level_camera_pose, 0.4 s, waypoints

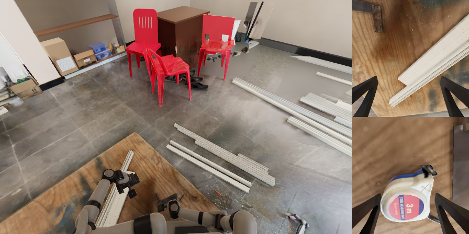R -51 1317 342, -1 100 0, -19 0 98, 76. L -324 1055 406, 0 100 0, -84 0 -54, 89. Camera 1340, -2 71 70, 100 3 0
R487829336499600500481500598076 L419764352500600500416500446089

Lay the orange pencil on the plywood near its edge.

R489819336499600500483499599078
